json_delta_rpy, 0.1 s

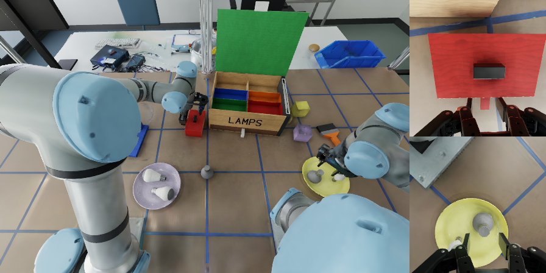R 280 -447 107, 0 0 -100, 70 71 0, 50. L 570 123 43, 2 16 -99, -99 14 0, 41. Camera 1 -5 750, 55 3 -83, 1 -100 -2

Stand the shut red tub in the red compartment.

{}
